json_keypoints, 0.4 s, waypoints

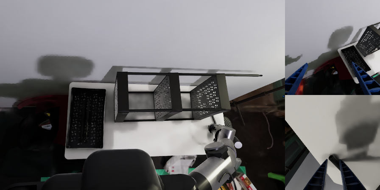R 285 -691 17, 36 -37 -86, 23 93 -30, 26. L 243 420 545, 77 -30 -56, -37 -93 -2, 101. Camera 147 1 1196, 26 -18 -95, -3 -98 18
{"right": {"points": [242.0, -646.7, 119.6, 279.8, -712.1, 23.5, 290.4, -669.1, 9.6]}, "left": {"points": [150.5, 456.2, 612.5, 220.7, 364.0, 544.5, 265.9, 476.2, 546.5]}}

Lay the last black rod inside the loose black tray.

{"right": {"points": [244.3, -644.2, 118.3, 283.3, -702.3, 19.4, 291.1, -671.1, 9.8]}}
